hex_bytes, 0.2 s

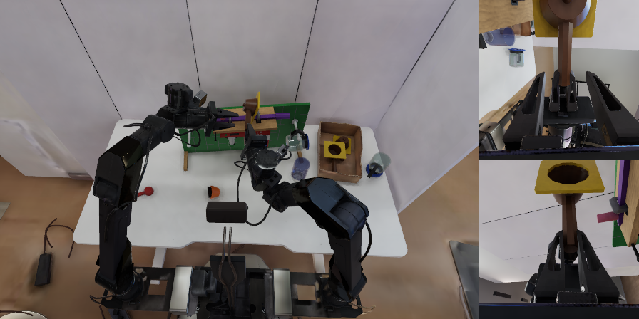R 25 656 566, -19 -9 98, -28 96 3, 16. L -22 643 586, 94 27 20, 28 -96 -1, 45. Camera 992, 0 82 57, 100 0 0

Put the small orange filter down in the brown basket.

81283178C79B823600FFF79972B7F38DE85F6393C5
